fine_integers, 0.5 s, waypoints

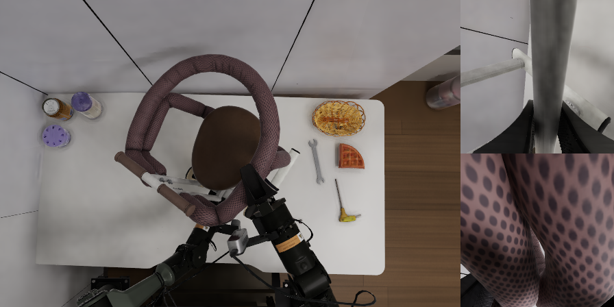R 386 -110 520, 87 48 -8, -2 20 98, 67. L 342 -58 157, 78 -39 -49, -55 -7 -83, 18. Camera 370 -73 1171, 8 0 -100, 2 -100 0
38565,-10979,52006,7976,16863,13949,6725,34235,-5828,15741,-15798,18260,-13104,1760

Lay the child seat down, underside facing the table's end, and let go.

40951,-5547,52468,6626,19347,11576,2812,31003,-13434,17354,-19685,15824,-16122,0
